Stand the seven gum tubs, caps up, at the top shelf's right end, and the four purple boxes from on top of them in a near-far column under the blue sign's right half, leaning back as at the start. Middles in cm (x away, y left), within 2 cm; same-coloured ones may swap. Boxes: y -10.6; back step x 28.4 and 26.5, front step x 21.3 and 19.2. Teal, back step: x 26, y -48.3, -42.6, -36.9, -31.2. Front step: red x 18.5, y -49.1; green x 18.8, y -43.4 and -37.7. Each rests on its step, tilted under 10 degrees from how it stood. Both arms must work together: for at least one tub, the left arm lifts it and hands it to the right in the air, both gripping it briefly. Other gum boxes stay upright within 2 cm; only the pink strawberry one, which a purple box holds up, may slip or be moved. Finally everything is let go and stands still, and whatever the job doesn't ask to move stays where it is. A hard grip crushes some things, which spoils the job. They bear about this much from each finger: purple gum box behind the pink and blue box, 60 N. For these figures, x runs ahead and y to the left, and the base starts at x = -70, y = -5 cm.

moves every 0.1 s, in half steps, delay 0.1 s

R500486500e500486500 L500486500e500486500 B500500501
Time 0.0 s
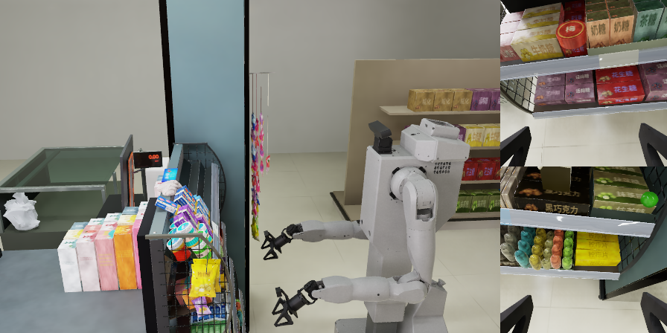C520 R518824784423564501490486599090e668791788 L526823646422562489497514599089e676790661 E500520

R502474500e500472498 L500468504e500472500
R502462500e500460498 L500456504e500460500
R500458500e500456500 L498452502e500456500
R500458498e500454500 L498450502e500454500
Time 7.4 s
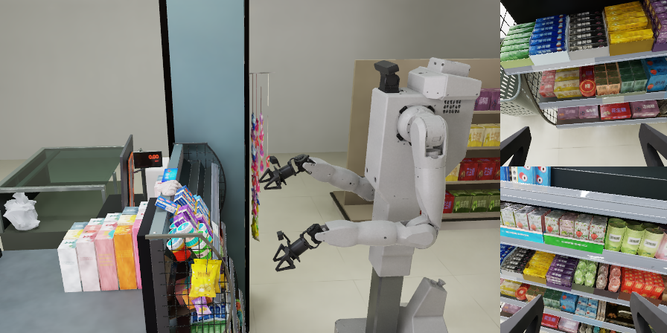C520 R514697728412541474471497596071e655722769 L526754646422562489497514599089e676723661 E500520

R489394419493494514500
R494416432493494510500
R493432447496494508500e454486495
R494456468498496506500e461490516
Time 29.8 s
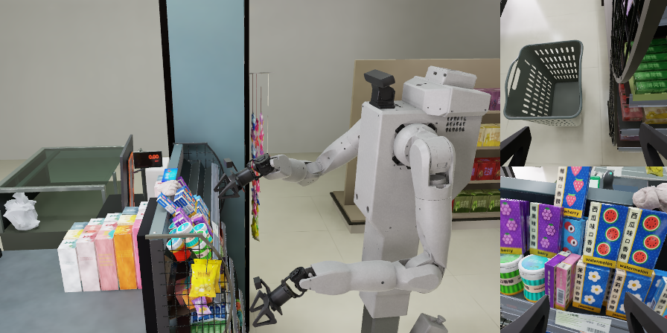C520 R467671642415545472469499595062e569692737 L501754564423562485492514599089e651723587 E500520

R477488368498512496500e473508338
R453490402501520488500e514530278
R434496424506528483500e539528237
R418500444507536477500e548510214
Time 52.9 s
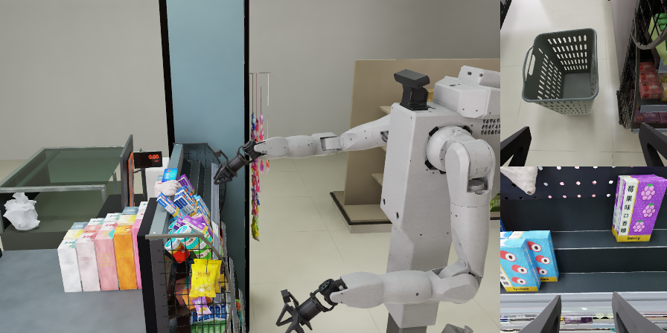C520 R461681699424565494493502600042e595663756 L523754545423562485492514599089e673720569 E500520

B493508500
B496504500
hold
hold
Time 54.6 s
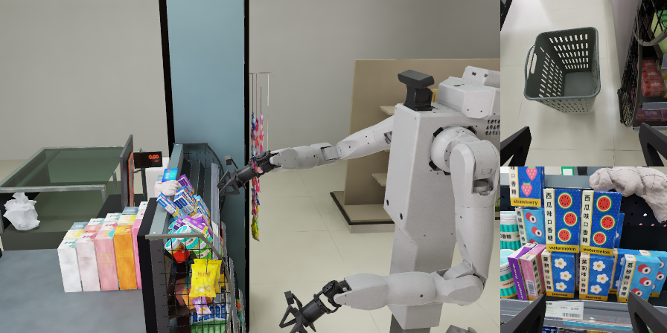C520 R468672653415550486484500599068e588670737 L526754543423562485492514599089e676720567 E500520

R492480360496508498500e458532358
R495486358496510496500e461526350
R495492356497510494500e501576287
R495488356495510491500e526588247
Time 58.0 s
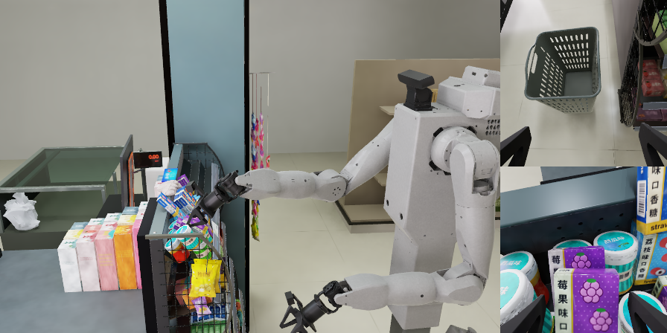C520 R447678599428568510515502599068e579665642 L526754543423562484491514599089e676720567 E500520

R483506510504504502500
R488500513
hold
R500498496
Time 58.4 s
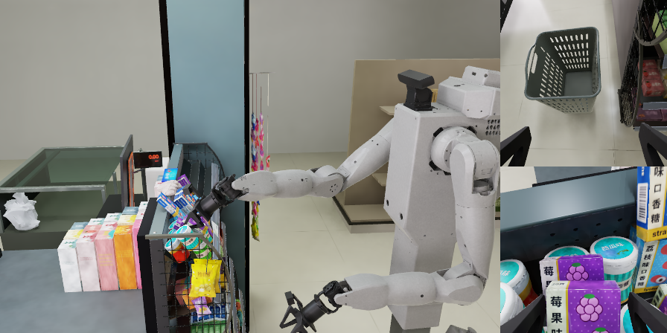C520 R444681600427567513517499599068e577662644 L526754543423562484491514599089e676720567 E500520

R500498496
R500498496
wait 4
R500496498500498502474
R500496496500498502474
R502498496502500500486
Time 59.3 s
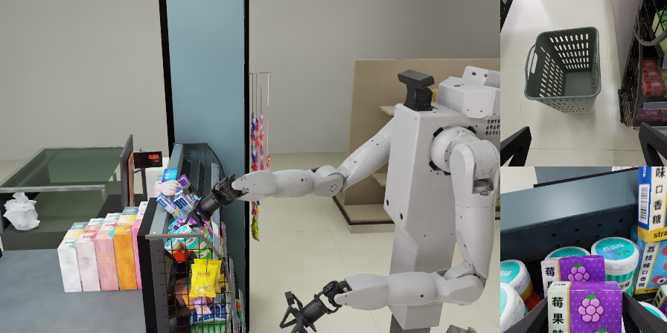C520 R443680599427567513516499599052e577662644 L526754543423562484491514599089e676720567 E500520

R500496500500500500493
R500496500500500500493
R500498502500500500494
R504490500500498502495
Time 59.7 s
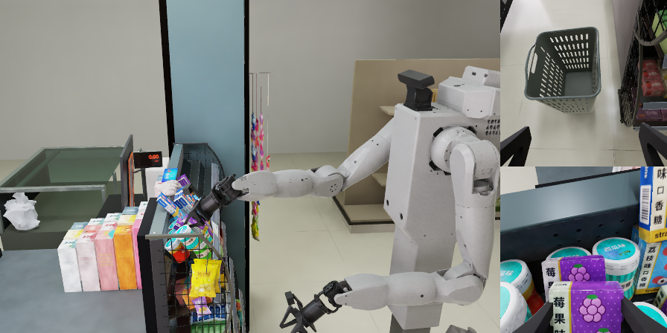C520 R443680599427567513516499599047e577662644 L526754543423562484491514599089e676720567 E500520

R508482501500496504495e497512524
R512470501499492506495e500522534
R511466511499492508506
R517462524500486516500
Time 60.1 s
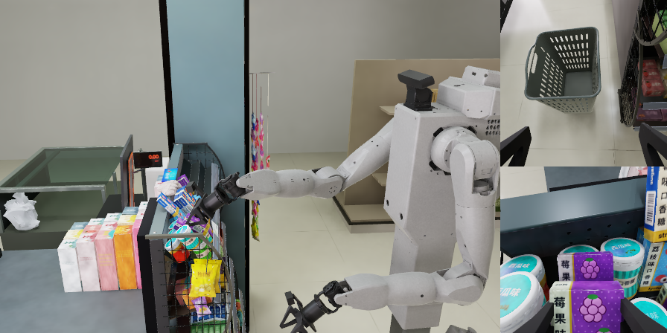C520 R446676597424564509512500599047e577666648 L526754543423562484491514599089e676720567 E500520

R525464523500480520500
R535472528500478520500
R536476537502478520500
R552482549499476522500
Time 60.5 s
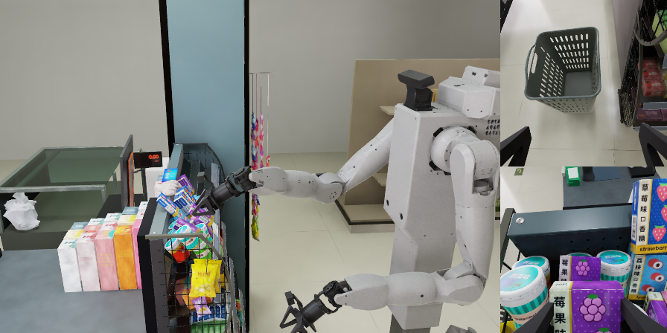C520 R451668600416553497497501600047e580677660 L526754543423562484491514599089e676720567 E500520

R567488561499474524500
R571496565501476524500e543560642
R570502567501478522500e543546644
R553504581500484518500e540532634
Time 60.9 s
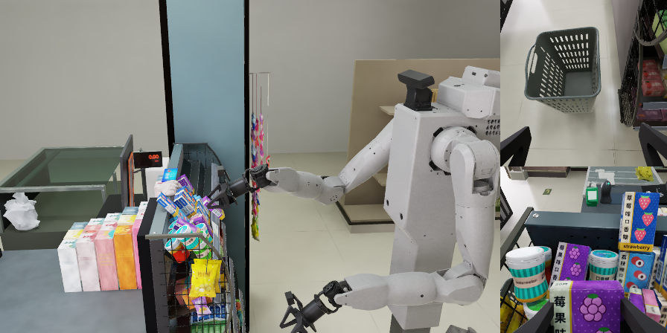C520 R462666608410540482481501598047e586688682 L526754543423562484491514599089e676720567 E500520

R537502593500490514500e535520623
R515508623501500510500e536510619
R501510643501504508500
R495510655499506506500
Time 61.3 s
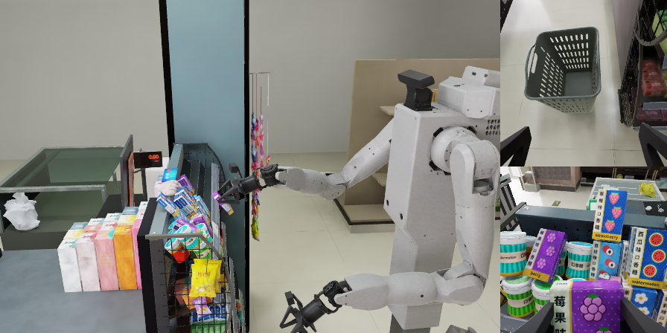C520 R469667625408532476475499597047e593692704 L526754543423562484491514599089e676720567 E500520

R497512659499508506500
R497516657501508506500
R498520653501506506500
R491518656502508504500
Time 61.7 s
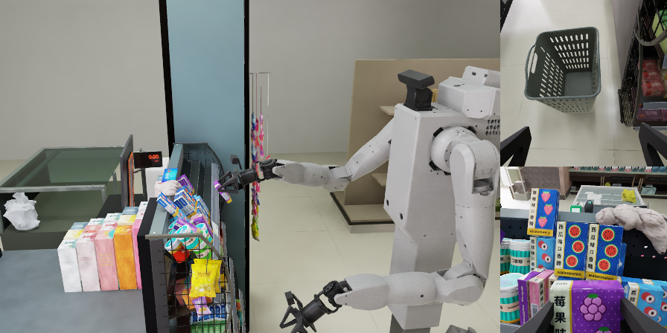C520 R467669655406527480479499598047e601692724 L526754543423562484491514599089e676720567 E500520

R487516658502510504500e550488573
R483518653500510504500e545490560
R479520655499510506500
R481528639502508504500
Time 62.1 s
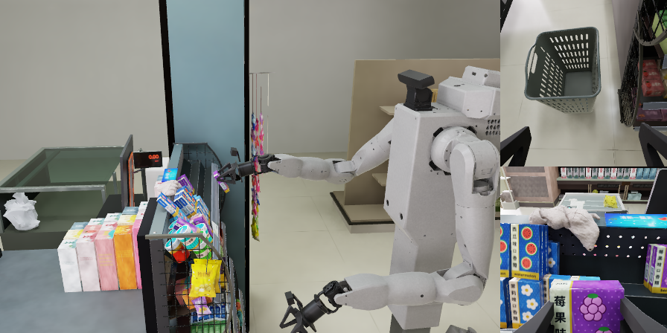C520 R464670685404522485485500599047e609689738 L526754543423562484491514599089e676720567 E500520

R479524638502510502500
R464514611502508502500
R449506585500506502500e480488496
R425498553e453488470
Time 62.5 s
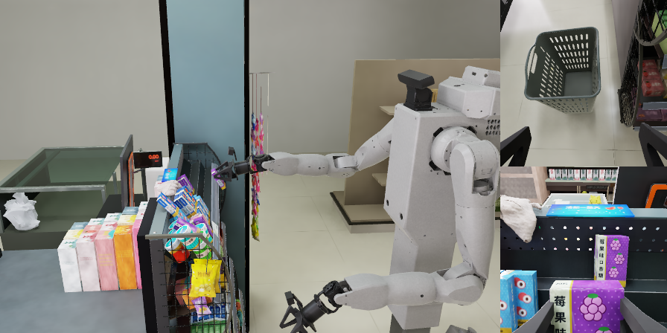C520 R458676709403521490490498599047e612686746 L526754543423562484492514599089e676720567 E500520

R410498528
R420504509
R437510505
R462516500
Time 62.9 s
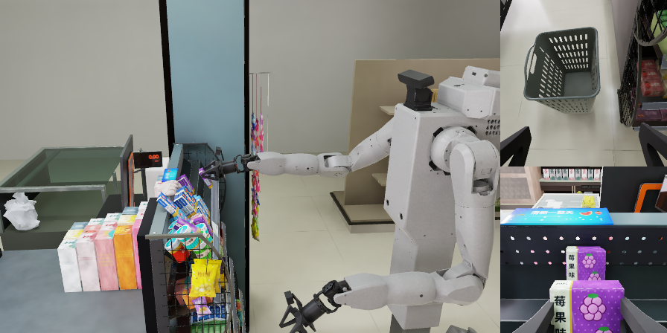C520 R444679717402521492492499600047e603683740 L526754544423562485492514599089e676720567 E500520

R478524497
R490512497
R496500496
R498492498
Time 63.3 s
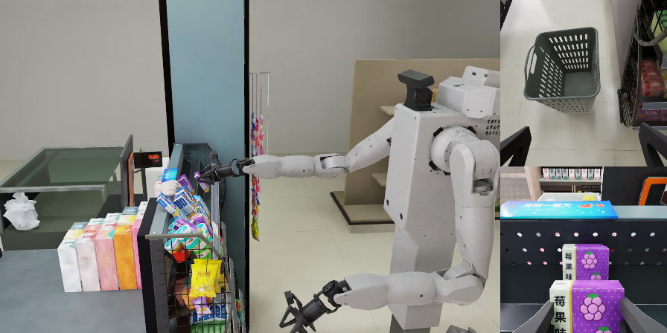C520 R440684717403521492492499600047e600683737 L526754544423562485492514599089e676720567 E500520

R498490500
R498490500
R498490500
R498492500
R498494500
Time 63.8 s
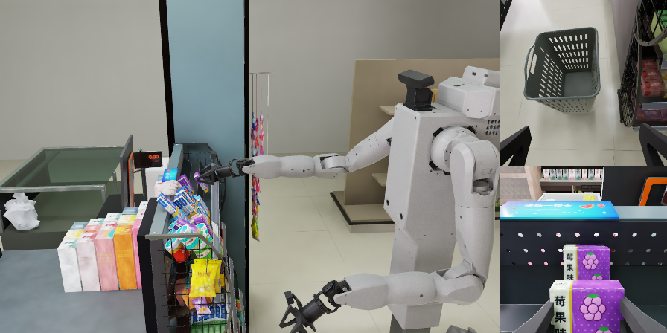C520 R440683717403521492492499600047e600683736 L526754544423562485492514599089e676720567 E500520

R500496498
hold
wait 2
R496508498
R492518497
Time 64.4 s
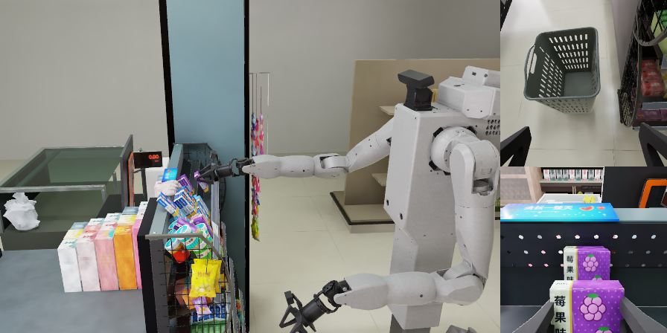C520 R440683717402521492492499600047e600683736 L526754544423562485492514599089e676720567 E500520

R485532494
R483546492
R489542493
R498534496
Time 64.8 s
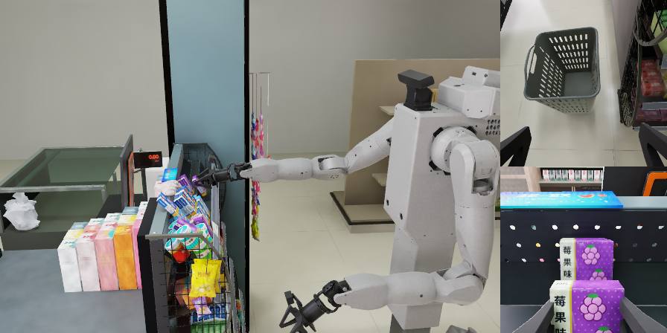C520 R437689716402520492492499600047e598683733 L526754544423562485492514599089e676720567 E500520

R504524502
R505520505
R504514502
R502508502
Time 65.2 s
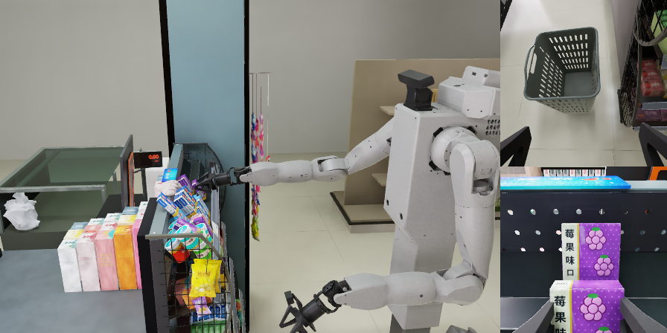C520 R437693716402520492491499600047e598684732 L526754544423562485492514599089e676720567 E500520

R502506498500500498524
R502502498500500498524
R502502498500500498515
hold
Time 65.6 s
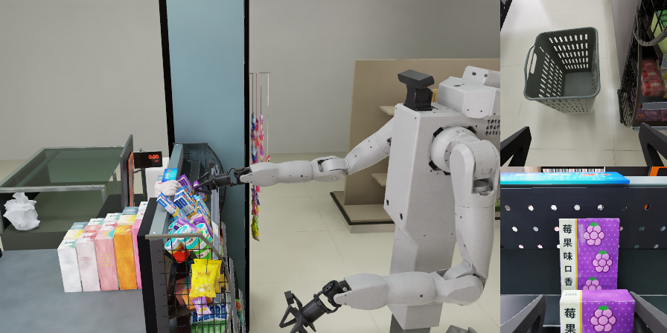C520 R437694716402520492492499600068e598684732 L526754544423562485492514599089e676720567 E500520

hold
hold
hold
R511496507
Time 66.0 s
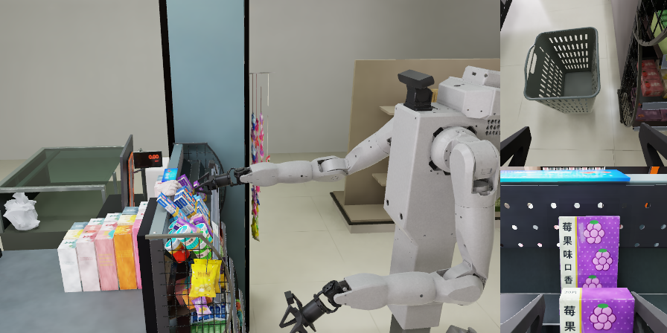C520 R437694716402521492492499600069e598684732 L526754544423562485492514599089e676720567 E500520

R521492513
R547490516
R565486526
R565484510
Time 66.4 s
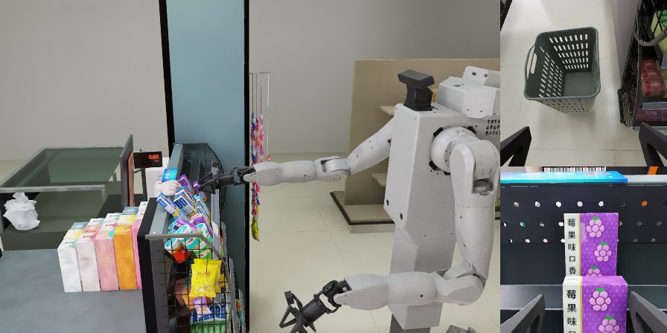C520 R443692716403520491491500600069e603686736 L526754543423562485492514599089e676720567 E500520

R555488494
R542474455502500502500e530520500
R535462424499498506500e518524480
R537450388497496506500
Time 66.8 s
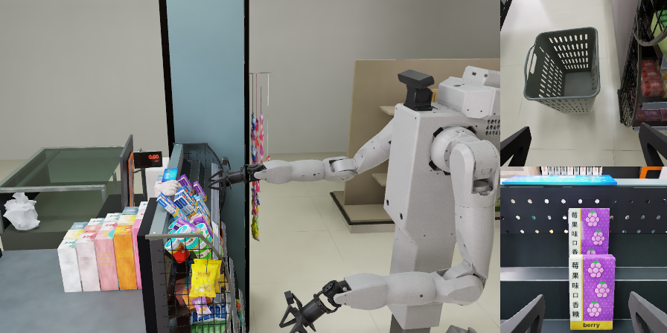C520 R453689715402520494493498600069e612689741 L526754544423562485492514599089e676720567 E500520

R546446366
R547446358500494496500
R543448354501490490500
R536452351502488482500e468518430
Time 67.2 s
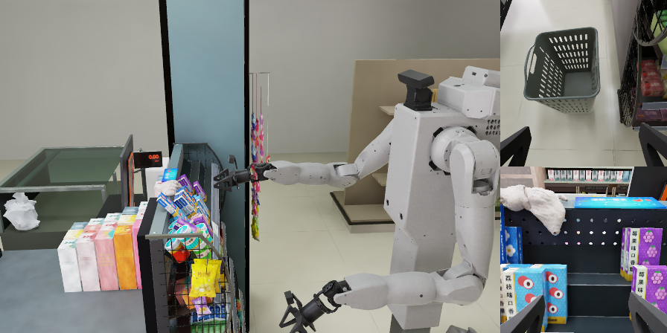C520 R462680690403522491490498600069e612694734 L526754544423562485492514599089e676720567 E500520

R530444348500488480500e453512416
R521448341498494482500
R515456339498496484500
R505466333500500486500
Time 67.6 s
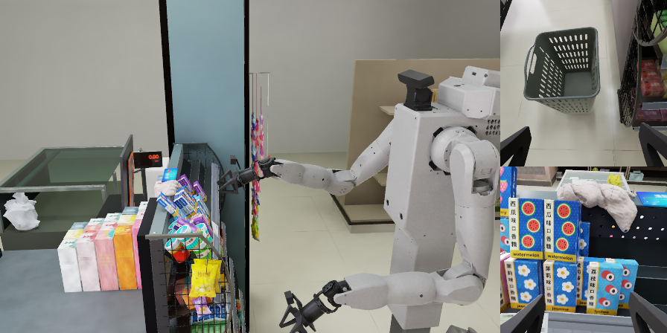C520 R467673663408536488486497599069e605697718 L526754544423562485492514599089e676720567 E500520

R500474329500504486500
R492480324499508488500e443482346
R490480314499512488500e447472331
R489480305499510488500e455464319
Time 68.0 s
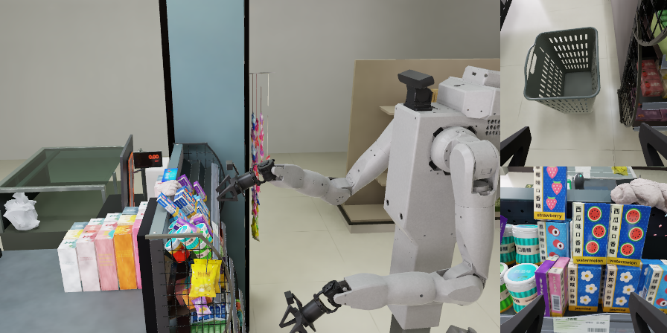C520 R467672637410544492490497599069e597697695 L526754544423562485492514599089e676720567 E500520

R486478311499512488500e462454310
R469486331502514482500e459434314
R452492345505518478500e453412317
R431496369505520472500e442386328
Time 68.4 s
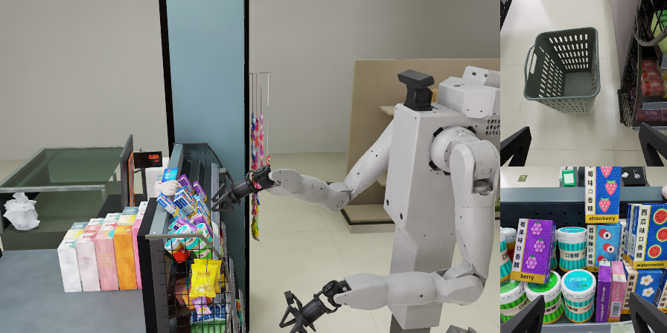C520 R464672615414550498496498600069e590691672 L526754544423562485492514599089e676720567 E500520

R416498391505522470500e432358341
R412502423505520474500e434360379
R418508446504516480500e440366412
R435512468501510488500e454400448
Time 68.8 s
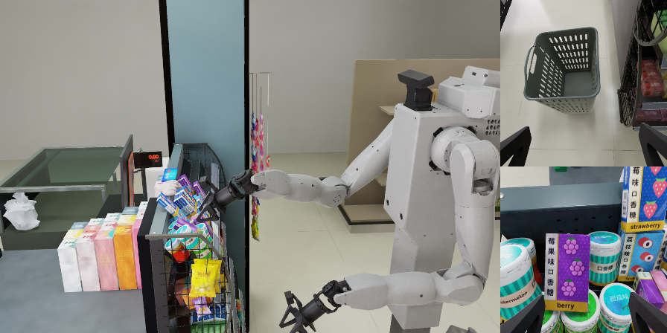C520 R453674600421561508506494600069e582676652 L526754544423562485492514599089e676720567 E500520

R453512488501504494500e468432478
R478500499
R494498503
R498498504
